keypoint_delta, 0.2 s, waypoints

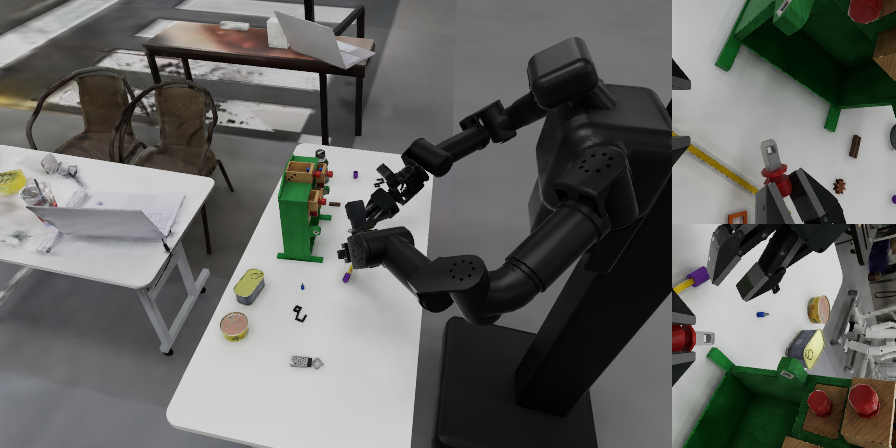R 78 923 972, -76 48 -45, -52 -1 86, 19. L 40 948 875, -23 76 61, 95 5 30, 33. Camera 1042, 0 69 73, 100 0 0

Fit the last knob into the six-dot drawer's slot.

R493483493472497546498498515 L501520526477488512475490493
